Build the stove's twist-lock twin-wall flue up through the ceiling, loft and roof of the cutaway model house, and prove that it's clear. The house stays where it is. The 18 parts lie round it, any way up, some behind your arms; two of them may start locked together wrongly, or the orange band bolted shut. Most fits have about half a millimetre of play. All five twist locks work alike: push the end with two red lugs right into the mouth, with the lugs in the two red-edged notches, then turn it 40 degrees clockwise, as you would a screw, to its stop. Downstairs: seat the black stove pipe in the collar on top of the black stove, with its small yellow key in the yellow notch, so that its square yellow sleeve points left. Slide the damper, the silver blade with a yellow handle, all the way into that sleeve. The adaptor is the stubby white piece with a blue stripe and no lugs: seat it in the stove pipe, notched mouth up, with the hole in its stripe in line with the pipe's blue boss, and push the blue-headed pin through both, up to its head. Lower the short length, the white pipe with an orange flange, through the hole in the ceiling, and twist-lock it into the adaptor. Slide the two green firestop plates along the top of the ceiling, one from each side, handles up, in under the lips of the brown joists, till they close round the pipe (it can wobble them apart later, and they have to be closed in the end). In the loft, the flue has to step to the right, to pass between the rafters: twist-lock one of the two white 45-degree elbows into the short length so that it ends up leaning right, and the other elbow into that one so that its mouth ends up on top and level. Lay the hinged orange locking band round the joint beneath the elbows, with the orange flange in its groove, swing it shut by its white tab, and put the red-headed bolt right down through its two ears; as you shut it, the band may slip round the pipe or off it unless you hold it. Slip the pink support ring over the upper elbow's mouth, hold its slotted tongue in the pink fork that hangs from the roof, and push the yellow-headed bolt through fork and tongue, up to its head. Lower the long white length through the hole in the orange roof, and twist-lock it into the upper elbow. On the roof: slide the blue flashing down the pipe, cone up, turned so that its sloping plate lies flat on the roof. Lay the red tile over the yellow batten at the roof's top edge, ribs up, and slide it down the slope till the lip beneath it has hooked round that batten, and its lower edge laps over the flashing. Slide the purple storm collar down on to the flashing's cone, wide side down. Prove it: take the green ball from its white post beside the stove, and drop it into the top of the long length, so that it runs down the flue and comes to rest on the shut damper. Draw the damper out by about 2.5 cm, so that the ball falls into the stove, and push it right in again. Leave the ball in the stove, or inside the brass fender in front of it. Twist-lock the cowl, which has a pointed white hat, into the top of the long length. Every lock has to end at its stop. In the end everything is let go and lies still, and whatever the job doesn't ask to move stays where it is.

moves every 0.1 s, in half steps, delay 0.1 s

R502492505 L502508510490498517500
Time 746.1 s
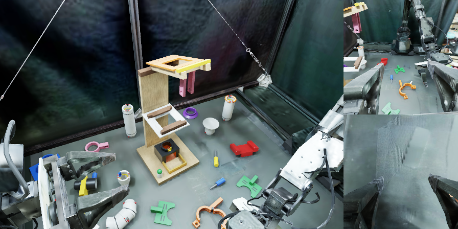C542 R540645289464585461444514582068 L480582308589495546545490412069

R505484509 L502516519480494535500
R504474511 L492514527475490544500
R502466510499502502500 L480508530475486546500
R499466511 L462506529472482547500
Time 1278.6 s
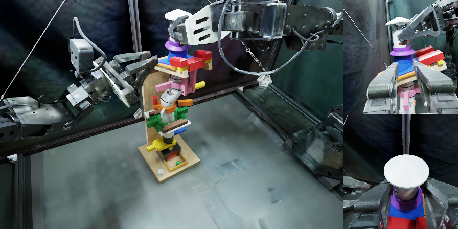C542 R502552380440531573577500563036 L490562368577468555558500419022

R503500499501522498500
R503500499501510498500
R503498499
hold
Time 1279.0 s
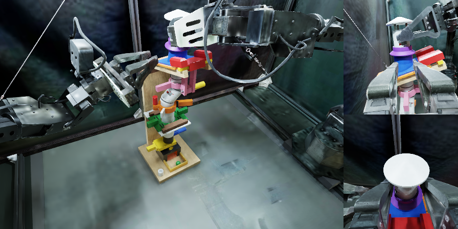C542 R502553380448532579583500555036 L490562368577468555558500419022

R503496499
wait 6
R502496501
hold
hold
R502498501502500501514
R500498500502500501512
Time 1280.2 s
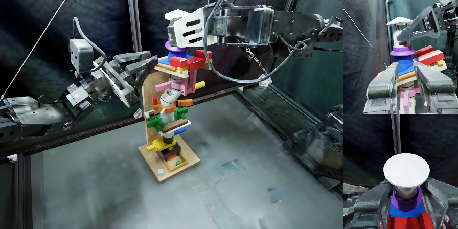C542 R502553380448532579583500555040 L490562368577468555558500419022

R501496503502500501507
R501498503
R501496503
R501498503
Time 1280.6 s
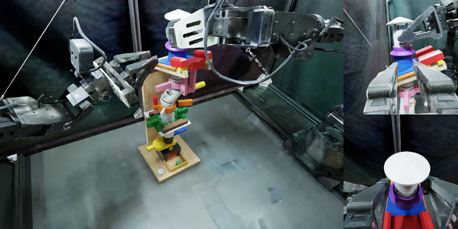C542 R502553379448532579583499555047 L490562368577468555558500419022

R501496503
R501496503
hold
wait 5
R507496494 L490540498497500507478
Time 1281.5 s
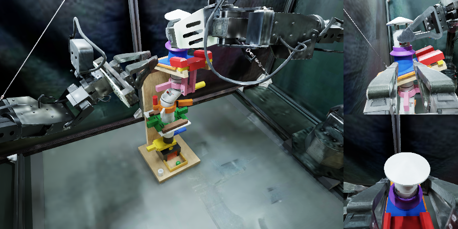C542 R502553379448531579583499555047 L490562368577468555558500419022

R511494485 L480582495493500515478
R518490475 L470610493491500520489
R521488464 L465622490490500522500
R527482455 L466624487488502521500
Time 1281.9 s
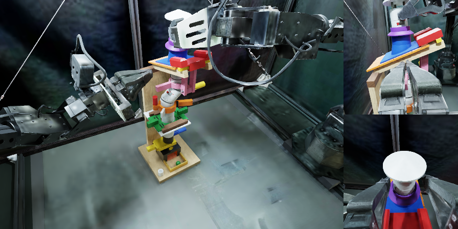C542 R504552377448532580584498555047 L487576366580477555557503418000

R527480455 L468624483486504520500
R522476475502486501500 L471620482485504517500
R515470496504472500500 L473620481485504517500
R514478508507468499500 L483606485487504514500
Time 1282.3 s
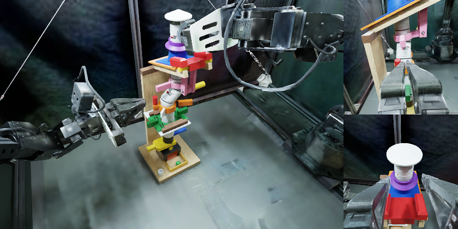C542 R508549371442530576579497562047 L483596364584490554555503416000

R512488512507468499500 L486596492487504509500
R512496512507474499500 L489580495489504506500
R511500509507476499500 L491568496490504507500
R511506505507480499500 L490542498494500504500
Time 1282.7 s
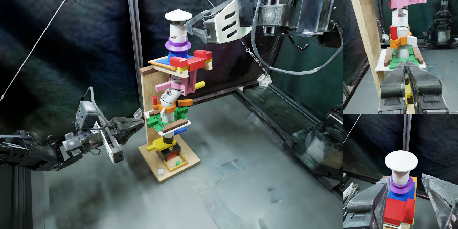C542 R511546373429527565567494574047 L482609363585497552552500414000

R511506505505482498500 L493526497
R509508504506484496500 L493514497
R508508506505486498500 L493510497
R505512509505486498500 L495508497
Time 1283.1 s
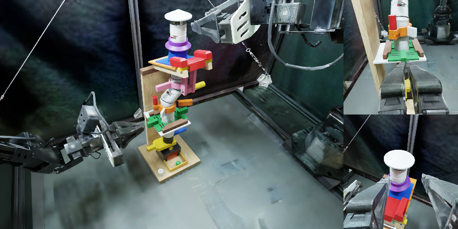C542 R514546373423525558558491581047 L482611363586498552552500414000

R503514512505486498500 L495510497
R502518514506486496500 L494506499
R503518517506488496500 L496504500
R500520520506490496500
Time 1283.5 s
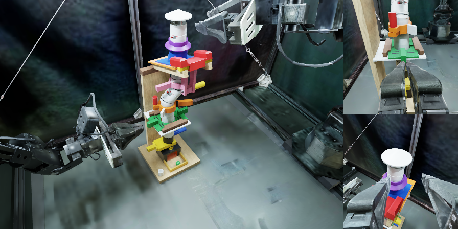C542 R515546375418523552551488585047 L481612362585499552552499415000

R499522522505490498500
R497524525505492498500
R496524529506494496500
R496524529506496496500
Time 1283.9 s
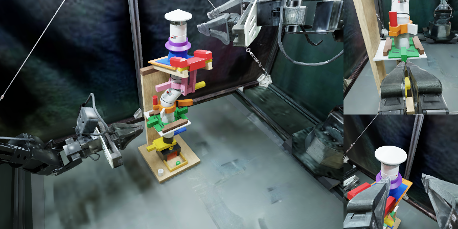C542 R516548379415520548546484588047 L481612362585499552552499415000

R493526530504496495500
R492524527504496495500
R492524527
R492522516
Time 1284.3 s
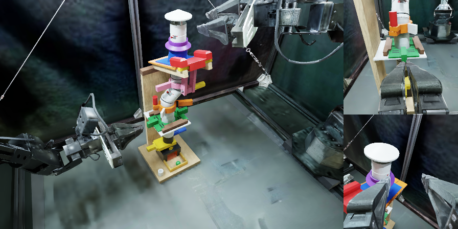C542 R516550384414519547543481588047 L481612362585499552552499415000

R494518508
R493516501
R492516503
R493514501
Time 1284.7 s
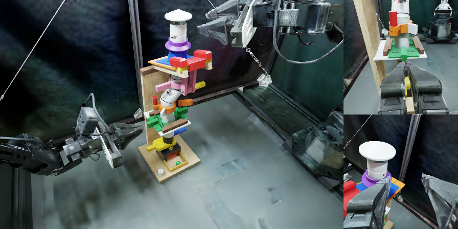C542 R516551384414519546543481588047 L481612362585499552552499415000

R493514501
R493514501
R494510504
R497506503
hold
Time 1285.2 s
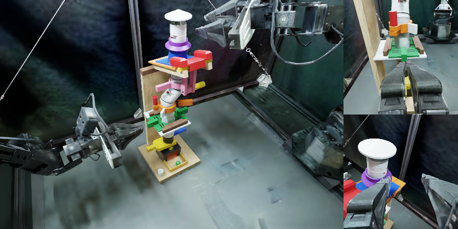C542 R516552385414521547543481588047 L481612362585499552552499415000

hold
hold
R498506508503498499500
R499508517504496500500
R500518529507494499500
